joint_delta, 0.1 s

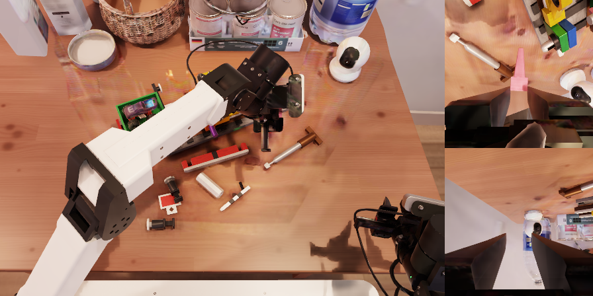R joints -9 23 25 -37 3 1, 213 -335 149, 80 -14 -58, 17 98 0, 28. L joints -46 136 131 -49 10 48, 409 -133 128, 29 -50 -81, 94 0 33, 19. Camera 3 -4 784, 45 -2 -90, 2 -100 3

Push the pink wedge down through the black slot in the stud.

R500500500500500500499 L529496488561553406488
